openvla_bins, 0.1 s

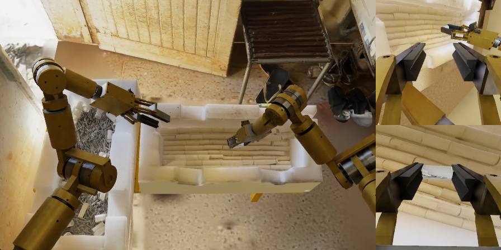R 185 70 1295, -14 26 96, 97 -17 19, 41. L -86 -12 1093, 70 33 63, 71 -31 -63, 41. Camera 1099, 1 -46 -89

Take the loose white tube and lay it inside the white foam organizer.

127 131 132 123 136 135 0 128 128 128 128 128 128 118
